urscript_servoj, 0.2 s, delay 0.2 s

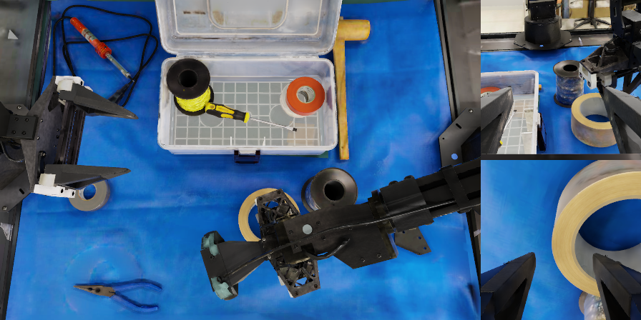R joints 20 23 4 4 65 -3, -152 -66 64, -4 -6 -100, 94 34 -6, 41. L joints -5 -37 76 -2 -38 2, -23 160 237, -7 -100 -2, -100 7 -1, 63. Camera -140 10 678, 21 0 -98, 1 -100 0
servoj([0.3438, 0.4046, 0.0708, 0.0717, 1.1415, -0.0500]) # right
rq_move(88) # right
servoj([-0.0888, -0.6425, 1.3259, -0.0384, -0.6610, 0.0300]) # left
rq_move(1) # left

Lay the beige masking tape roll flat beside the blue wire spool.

servoj([0.3578, 0.1167, 0.2343, 0.0339, 1.0739, -0.0205]) # right
rq_move(0) # right
rq_move(0) # left
